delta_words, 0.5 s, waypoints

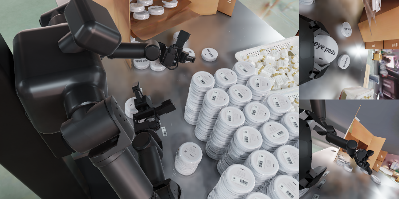R -31 859 712, -13 -1 99, 41 91 6, 107. L 208 954 1023, 51 57 64, 78 0 -62, 89. Camera 1016, 0 80 60, 100 -1 0

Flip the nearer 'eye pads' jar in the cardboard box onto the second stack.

R right 98 down 39 near 48 tipaway 9 cw 23 tipleft 17 L right 0 tipaway 0 close 35
